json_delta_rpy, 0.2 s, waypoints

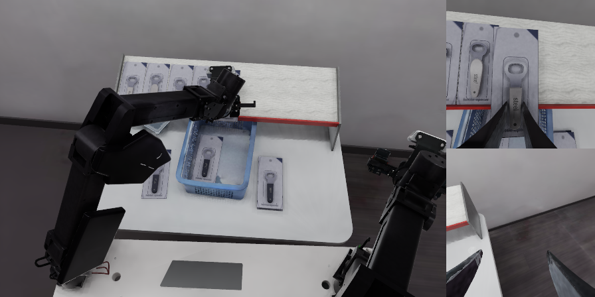R 258 -443 205, 78 -35 -52, -41 -91 -1, 88. L 461 -13 146, 67 -11 -73, -3 -99 11, 20. Camera -215 -36 943, 55 2 -83, 5 -100 1

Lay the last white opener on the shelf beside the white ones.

{"right": {"position": {"x": 0.1, "y": 0.3, "z": -0.2}, "rotation": {"roll": 0.1, "pitch": 0.1, "yaw": -0.1}}, "left": {"position": {"x": 37.0, "y": 1.2, "z": -1.4}, "rotation": {"roll": 1.1, "pitch": 0.6, "yaw": -1.1}, "grip": 0.00}}
